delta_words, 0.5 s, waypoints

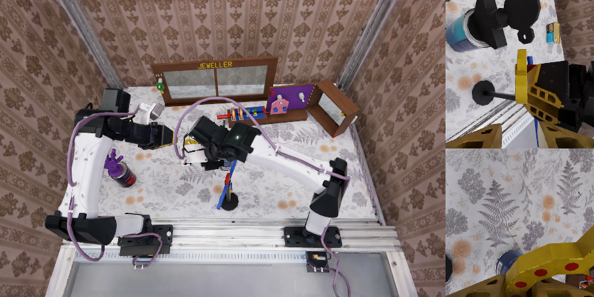R -90 687 375, -43 84 32, -15 -42 89, 15. L -178 616 391, 76 63 16, 65 -73 -23, 22. Camera 947, -3 86 50, 100 4 0

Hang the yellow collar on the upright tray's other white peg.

R close 15 L right 2 down 2 away 2 tipnear 1 cw 1 tipright 2 close 1
